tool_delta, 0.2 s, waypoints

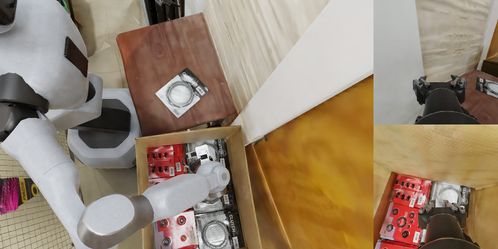R 47 1052 82, -9 96 26, 95 0 32, 29. L -19 823 685, 92 30 -24, -24 -1 -97, 90. Camera 976, 0 98 22, 100 0 0

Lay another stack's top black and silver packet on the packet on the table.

R498500507500500500501
